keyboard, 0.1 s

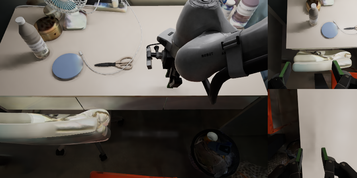R 131 640 371, -9 99 -6, -3 6 100, 46. L -449 301 265, -1 86 50, 100 1 0, 90. Camera 1445, -1 89 46, 100 1 0

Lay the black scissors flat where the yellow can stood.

R> a13 f1 w7 L> x1
